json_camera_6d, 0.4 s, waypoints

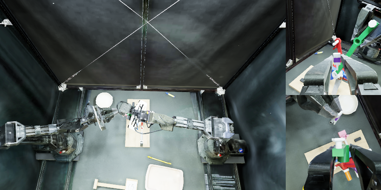R -72 103 1004, -52 0 85, 40 -88 25, 20. L -149 90 1033, 92 -37 16, 39 71 -59, 13. Camera 1249, 2 -43 -90
{"right": {"position": [-0.072, 0.103, 1.004], "rotation": [-0.757, -0.466, -0.459, 0.396, -0.885, 0.246], "gripper": 0.020}, "left": {"position": [-0.149, 0.090, 1.033], "rotation": [-0.105, -0.605, -0.789, 0.389, 0.705, -0.593], "gripper": 0.013}}

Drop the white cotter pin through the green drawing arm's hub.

{"right": {"position": [-0.078, 0.059, 1.079], "rotation": [-0.860, 0.044, -0.509, 0.028, -0.991, -0.132], "gripper": 0.000}, "left": {"position": [-0.151, 0.092, 1.044], "rotation": [-0.084, -0.603, -0.793, 0.408, 0.705, -0.580], "gripper": 0.000}}
